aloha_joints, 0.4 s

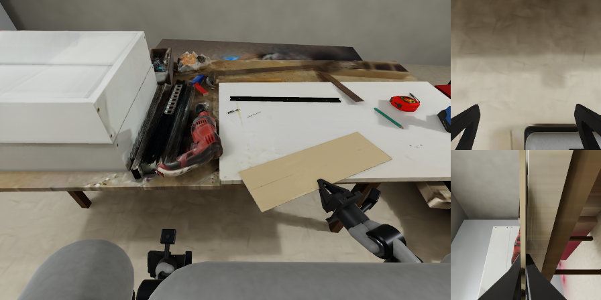R joints 45 16 23 -130 105 40 -5, 428 -205 3, 92 39 -1, -1 0 -100, 3. L joints 42 20 2 -106 5 21 -2, 335 232 -287, 63 1 -77, 0 -100 -1, 89. Torso joints 584. Base. Camera 64 60 506, 70 0 -72, 1 -100 0
[0.732, 0.342, 0.042, -1.855, 0.092, 0.372, -0.027, 0.99, 0.778, 0.281, 0.407, -2.263, 1.825, 0.703, -0.094, 0.03, 0.584, 0.000, 0.000, 0.000]

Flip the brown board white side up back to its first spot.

[0.732, 0.342, 0.042, -1.855, 0.092, 0.372, -0.027, 0.99, 0.778, 0.276, 0.410, -2.315, 1.862, 0.703, -0.021, 0.00, 0.584, 0.000, 0.000, 0.000]
